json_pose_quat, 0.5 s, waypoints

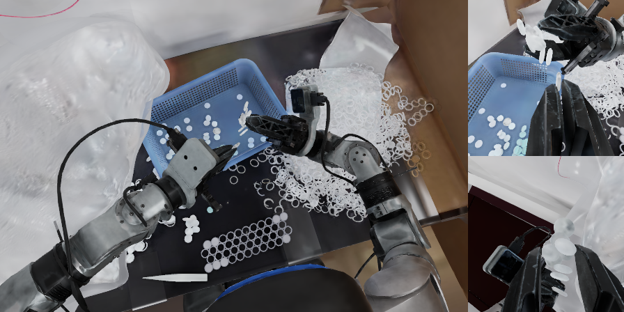R 303 -54 186, 41 81 43, 45 23 -86, 24. L 264 -11 175, 42 -85 -33, -90 -43 -3, 1. Camera 104 24 705, 27 -7 -96, -26 -97 0
{"right": {"position": [0.303, -0.054, 0.186], "rotation": [0.785, -0.531, 0.043, -0.318], "gripper": 0.024}, "left": {"position": [0.264, -0.011, 0.175], "rotation": [0.298, 0.685, -0.441, 0.498], "gripper": 0.001}}

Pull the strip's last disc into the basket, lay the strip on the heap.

{"right": {"position": [0.302, -0.071, 0.181], "rotation": [0.741, -0.584, 0.030, -0.329], "gripper": 0.000}, "left": {"position": [0.271, -0.010, 0.170], "rotation": [0.292, 0.706, -0.431, 0.479], "gripper": 0.000}}
